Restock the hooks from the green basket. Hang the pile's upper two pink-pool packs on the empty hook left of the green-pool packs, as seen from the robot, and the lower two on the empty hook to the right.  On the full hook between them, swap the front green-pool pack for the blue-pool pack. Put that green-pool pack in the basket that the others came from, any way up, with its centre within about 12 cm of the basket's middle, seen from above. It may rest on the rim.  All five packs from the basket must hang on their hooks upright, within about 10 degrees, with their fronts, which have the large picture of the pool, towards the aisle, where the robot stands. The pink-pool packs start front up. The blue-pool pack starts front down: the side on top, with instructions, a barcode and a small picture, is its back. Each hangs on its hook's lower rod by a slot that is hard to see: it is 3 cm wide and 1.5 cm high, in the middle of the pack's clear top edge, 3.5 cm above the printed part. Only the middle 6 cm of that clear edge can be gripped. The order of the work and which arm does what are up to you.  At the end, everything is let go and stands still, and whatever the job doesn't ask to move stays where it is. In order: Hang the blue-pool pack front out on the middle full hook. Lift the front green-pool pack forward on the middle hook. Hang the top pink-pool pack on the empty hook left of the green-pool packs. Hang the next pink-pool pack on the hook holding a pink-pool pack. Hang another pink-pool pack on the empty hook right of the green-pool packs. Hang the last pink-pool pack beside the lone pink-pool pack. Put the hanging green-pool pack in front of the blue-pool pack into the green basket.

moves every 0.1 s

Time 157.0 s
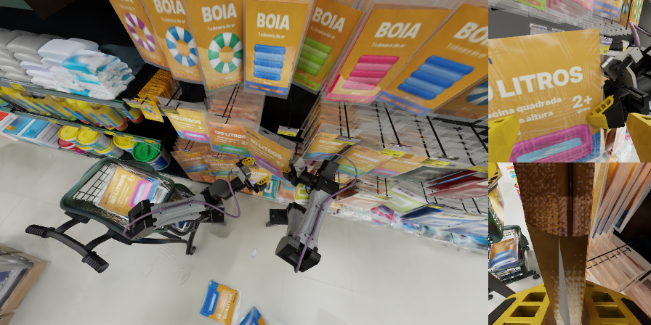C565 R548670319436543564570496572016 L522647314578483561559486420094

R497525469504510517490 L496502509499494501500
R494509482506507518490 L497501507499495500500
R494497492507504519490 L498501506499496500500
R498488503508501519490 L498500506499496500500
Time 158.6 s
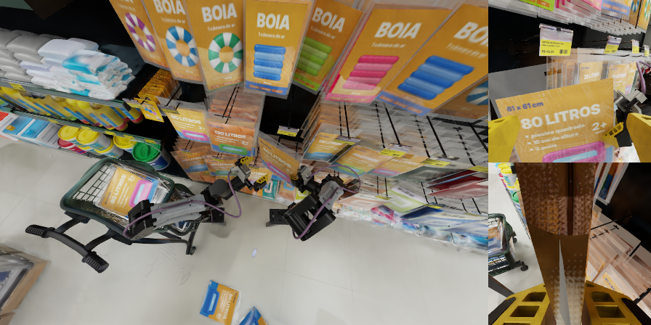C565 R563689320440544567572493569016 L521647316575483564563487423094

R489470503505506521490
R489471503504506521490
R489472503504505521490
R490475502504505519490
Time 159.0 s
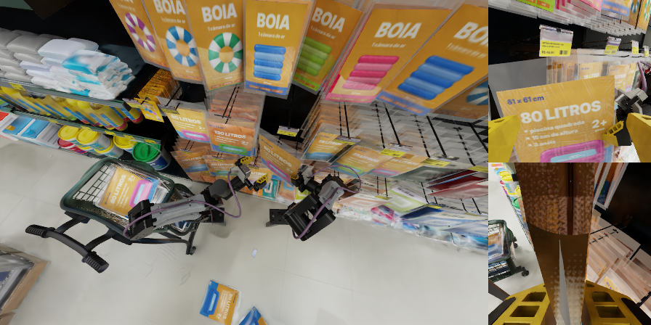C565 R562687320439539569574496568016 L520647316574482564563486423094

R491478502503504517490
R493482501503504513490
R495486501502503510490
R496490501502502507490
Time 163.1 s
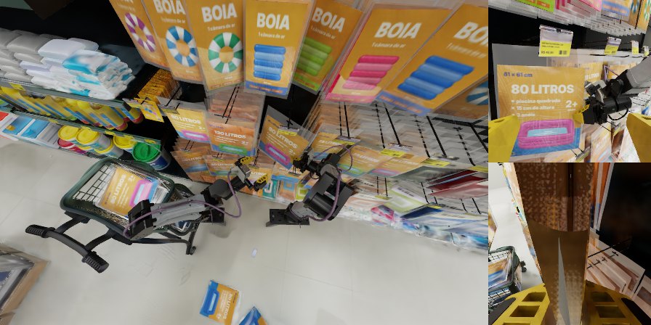C565 R566688346428523566569509572016 L520647316574482564563486423094

R505500506503500495490
R504501504502501495490
R502502502501501497490
R501503501
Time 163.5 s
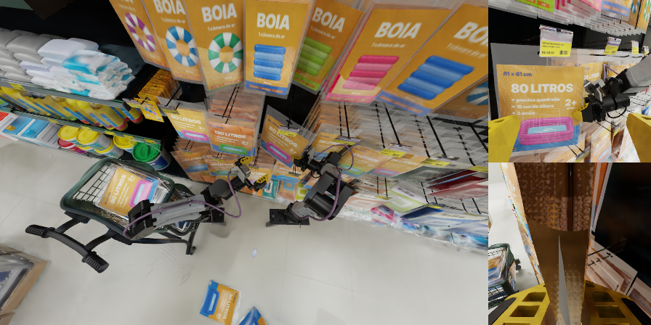C565 R568687348429524567569503572016 L520647316574482564563486423094

R500502499
R499502498
R498502497
R498502497
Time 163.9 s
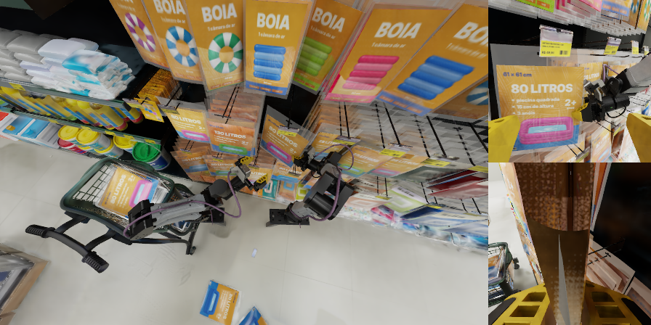C565 R568687348430524567570503572016 L520647316574482564563486423094

R498502497
R499501498
hold
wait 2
R500499499500500500517 L485503511494495496500
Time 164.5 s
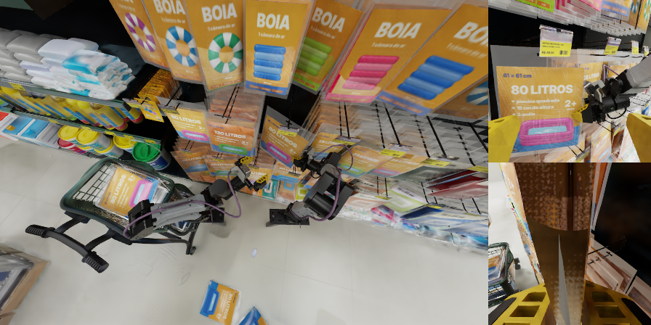C565 R568688348430524567570503572017 L520647316574482564563486424094

R499499499500500500517 L470505522489491493500
R506503497496502495518 L454511533482485489500
R515512496491504489500 L443517538477483486500
R523520491485505483500 L438528539472481483500
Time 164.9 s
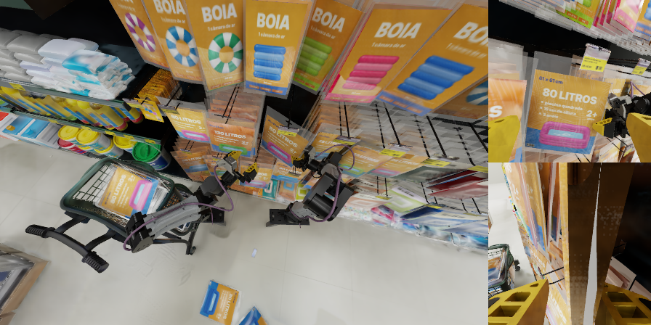C565 R569685347430524567570501572035 L505643327559480579572468438094

R529526485481505478500 L435535541469480482500
R527530475476502477500 L433539537467479479500
R523533466473499478500 L431542535466479477500
R508513454474504486505 L430542528467478474500
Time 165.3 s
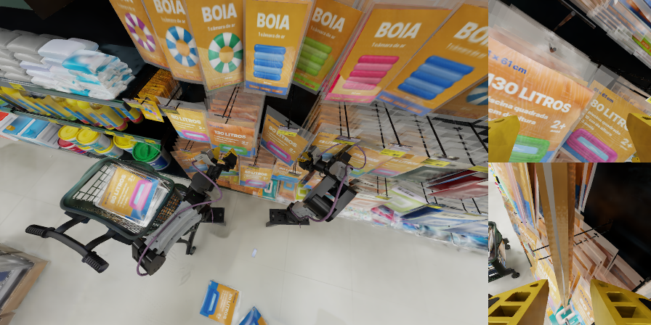C565 R577686344439541568573496569035 L482646339533489594575442467094

R495493444477511493505 L429540523468477472500
R472469446482513500508 L429535515471476470500
R454456454485512506505 L428531510474474468500
R441456468485506513508 L430531502476473467500
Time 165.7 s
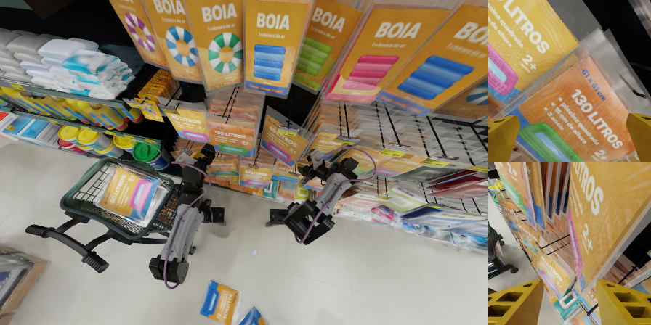C565 R569671330449548571579493561045 L451655348496513599556418513094

R438457479485502518505 L431534498476473466500
R441453488488498519508 L433536492477472465500
R445447493491496518505 L435538488478471465500
R449443494493494518508 L439538482480471464500
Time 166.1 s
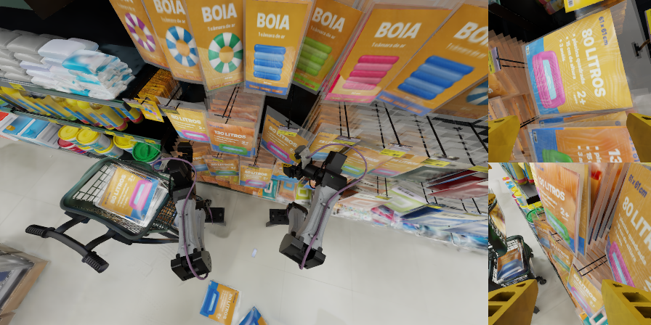C565 R545653323434541563571508570055 L425662346469538587518412544094

R452440496495493518506 L440537479482471464500
R455436497497493518508 L441536474485470464500
R457434499498493519505 L444535471487469464500
R460429500500495520508 L446534467489469463500
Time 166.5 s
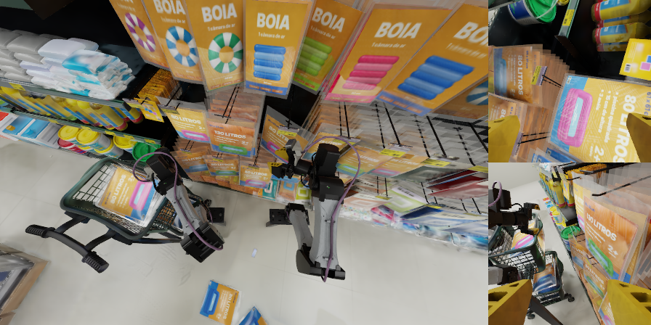C565 R526633316416526547552521583065 L401672339457563565471422556094

R463425501501496521506 L447533465491468463500
R467421502502499523508 L446533461493468463500
R471417504503501526506 L449535459494468463500
R475418505503502528508 L452534457496469465500
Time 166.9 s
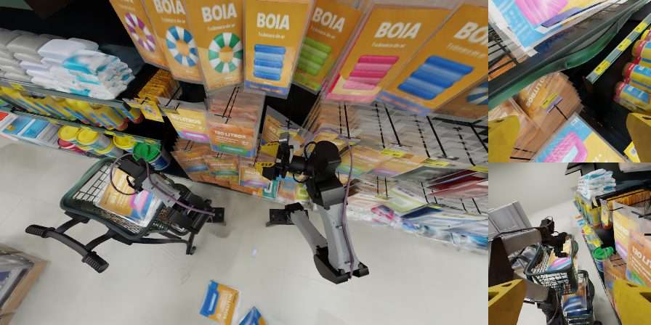C565 R512613307405507530530529591075 L377681326462582543429444543094

R478418507502503530505 L455533458497470466500
R482423509501504529508 L461533460499472469500
R484428509499504528506 L466532462500474471500
R490441512499507523506 L475528467500478475500
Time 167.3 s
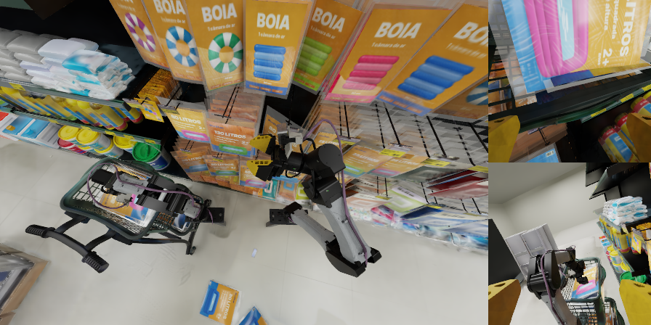C565 R504597302403488519514534593084 L360689314472590532409464521094

R495452514499508519500 L481525472501480477500
R501466519499511514500 L495518483501487483500
R503476522499512511500 L507513491501492487500
R503483523499512508500 L515509497501496490500
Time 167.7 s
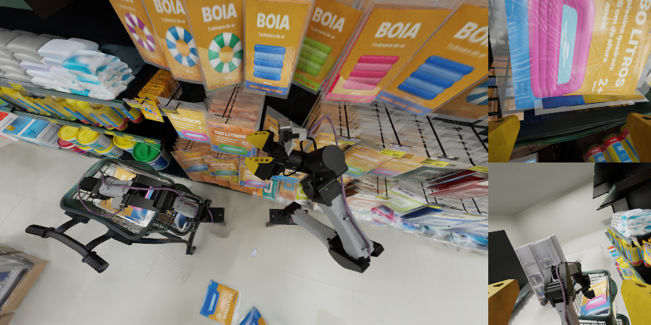C565 R502588300404477516507536593087 L352694307479594529403476507094

R502486522499512507500 L514507499501498491500
R501488522499511506500 L513507499500498492500
R501489522499511506500 L512506499500498493500
R502490521499511505500 L510506499500499494500
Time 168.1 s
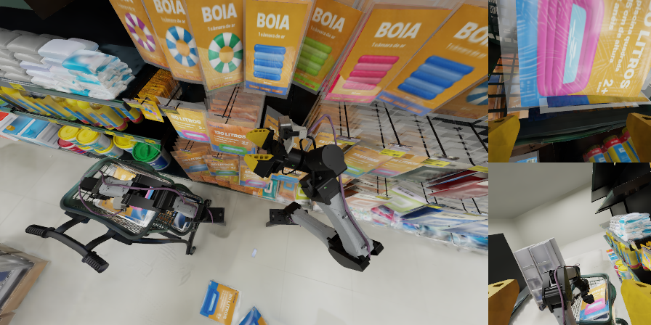C565 R501586302405475519509536593087 L354694307482594529402480505094

R503492516499509505500 L507505499500499496500
R504493511499508504500 L505504500
R504494506500506503500 L502503500
R503497504499504501500 L502503500
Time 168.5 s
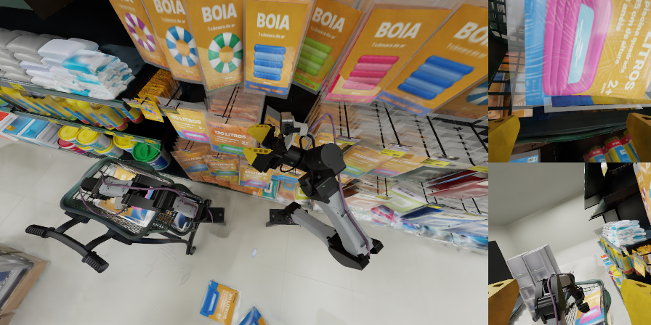C565 R502585306407472525514537592087 L355695307484595529402483504094

R502499502 L501503500
L501502500
R500503500 L501502500
R499504500 L501502499
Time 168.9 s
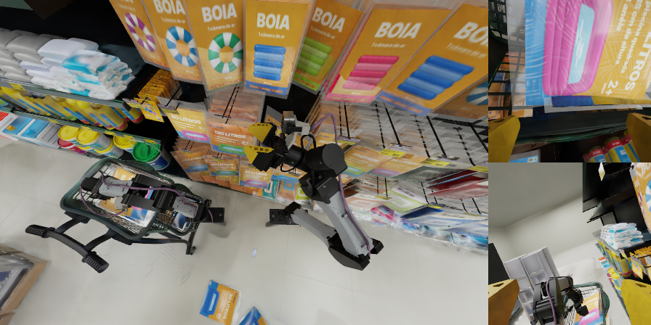C565 R502584306408471527515537592087 L355695307485595529402483504094

R499504500 L501502499
R499503500
R499503500
hold
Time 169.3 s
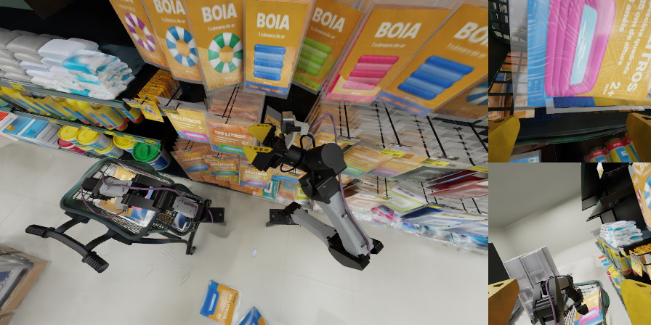C565 R502584306408472527515538591087 L356696307485595528401483504094

hold
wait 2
L501509503
L503518505499501500500
L506528507
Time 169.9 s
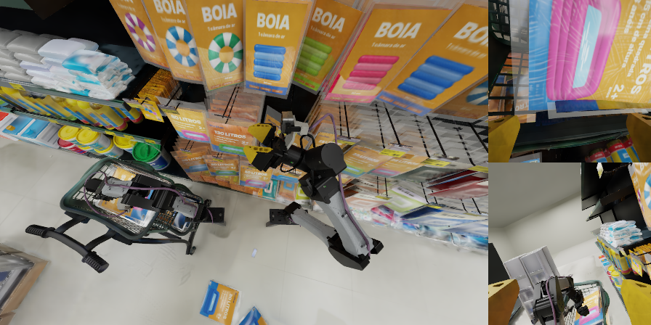C565 R502584306408472527515538591087 L357699307486595528401484505094

L505532509498501501500
L503535511
L501536511498501503500
L497533510499500503500
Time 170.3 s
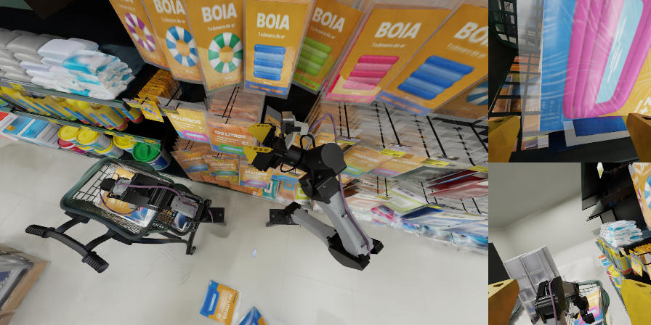C565 R502585306408472527515538591087 L361712310489596527401486507094

L495530509499500503500
L492526508500498505500
L493524508500498507500
L491520508501496511500
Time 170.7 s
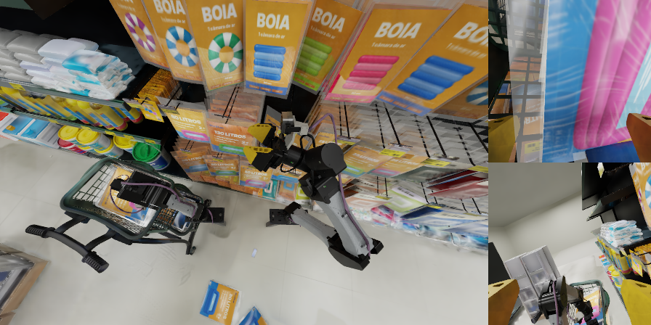C565 R502585306408472527515538591087 L362720312488595527401485508094

L488516508502495516500
L483510509502494521494
L480509509503493524494
L480510510503492525490
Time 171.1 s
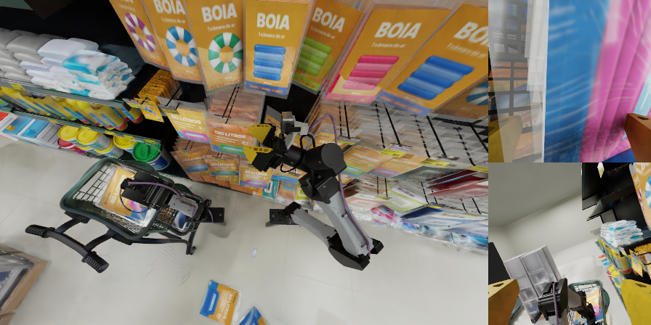C565 R502585306408472527515538591087 L360725314469591528405467502087

L481511512503492526494
L484509510503494520482
L489508508502496513483
L495507506501499505482
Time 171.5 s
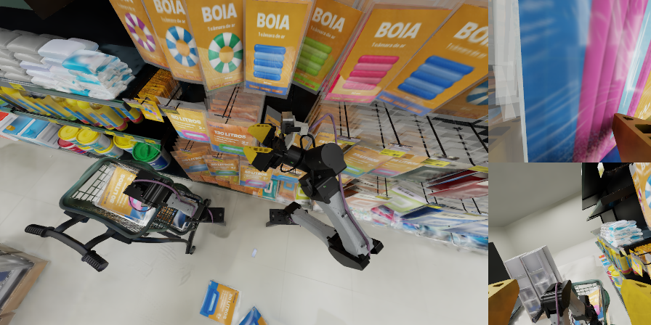C565 R502585306408472527515538591087 L355725315448581527415447495067

L501509504500500500482
L503510504500501498482
L507511503500501496486
L507511503500501495489
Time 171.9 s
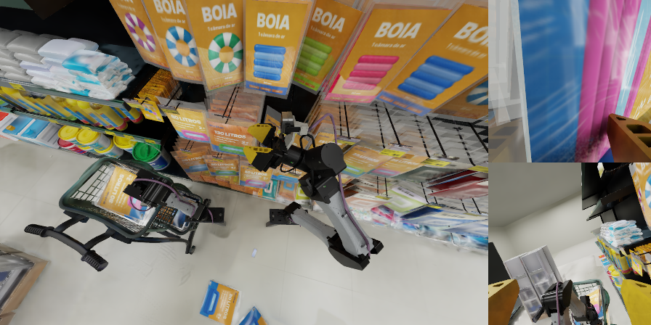C565 R502585306408472527515538591087 L354724316445579527417444495057

L507511502500501494491
L507511502500501494491
L507511502501501494491
L508506502501500495490
L509502502500500497490
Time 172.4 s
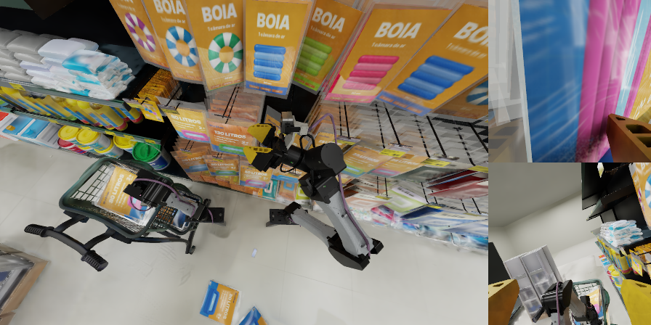C565 R502585306408472527515538591087 L354724316444579526418443495056

L511495502500499500490
L513488501500499502490
L514481501500499505482
L515478502499498507482
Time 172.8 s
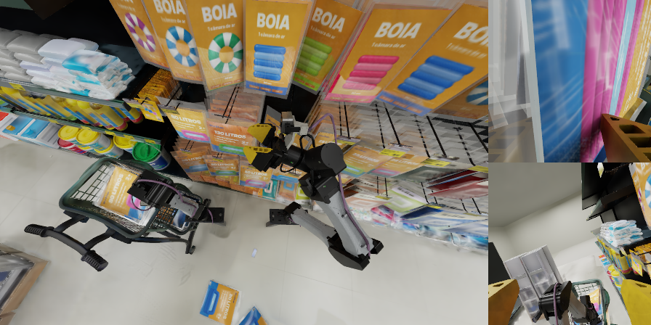C565 R502585306408472527515538591087 L355720315438575524422438494048

L516476503499498508482
L515476503499498509482
L514476501498497509482
L512474501498496510482
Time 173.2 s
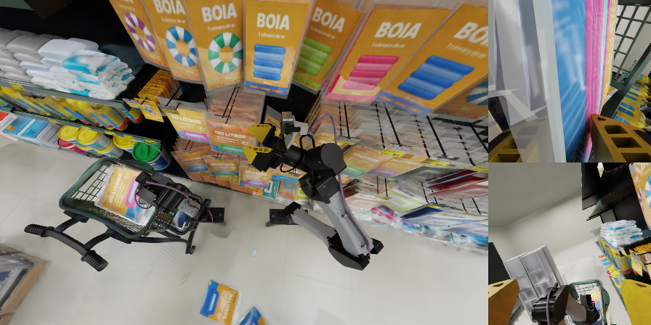C565 R502585306408472527515538591087 L357707316425563520435425491028

L511472502498495511482
L510471501498494512484
L509466500499493513486
L506460499499492515487
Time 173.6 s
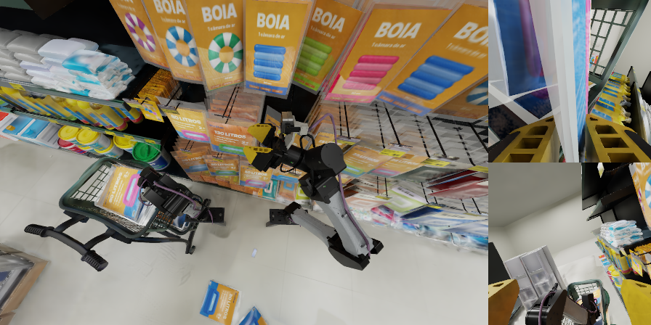C565 R502585306408472527515538591087 L359698317416553516446417488018

L506451497500491517487
L506444495502489518488
L503436494504488522493
L498428493507487528493
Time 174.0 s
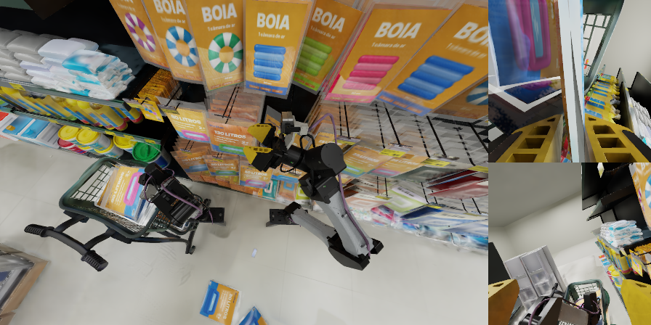C565 R502585306408472527515538591087 L363692317412547511452413488016

L494426493509487532493
L490420492511486536490
L488415493513487538490
L488414494514487538490
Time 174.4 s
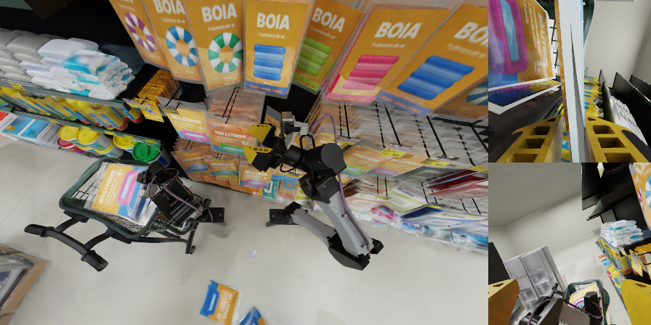C565 R502585306408472527515538591087 L363683316405530505469406487015

L491420494514489535490
L494425494514490533490
L497434494514492527490
L500442494513494522490
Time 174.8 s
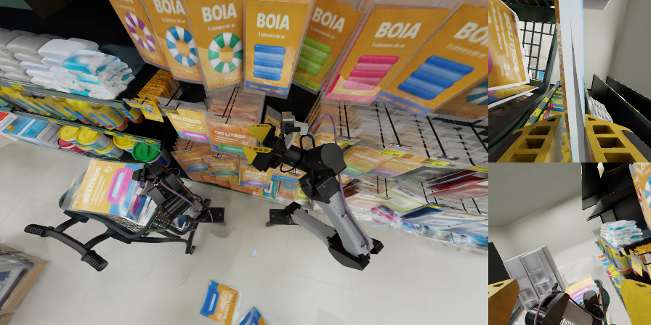C565 R502585306408472527515538591087 L361675316401514501486402483015

L501448494512495519490
L501454496511496516490
L501457497511497515490
L501459498510498514490
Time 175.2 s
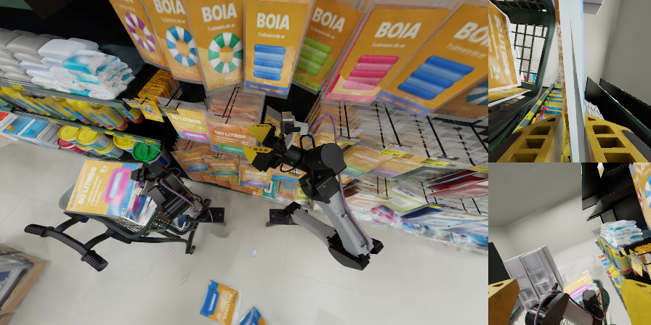C565 R502585306408472527515538591087 L361672315401510498490402482015

L501461499510499513490
L501464499510499512490
L500468500510500511490
L500473501509501509490
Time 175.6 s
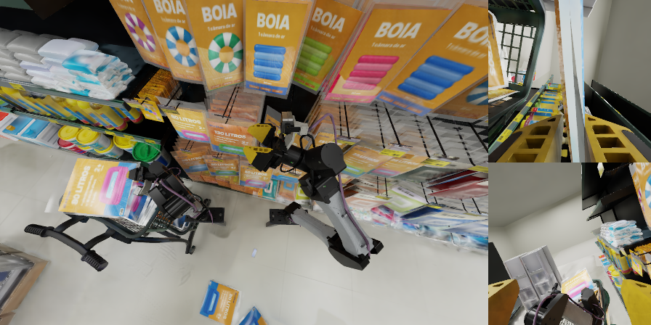C565 R502585306408472527515538591087 L361666314400504496497403478015

L500481501507501507490
L500490501504501504490
L500497502
L499501502
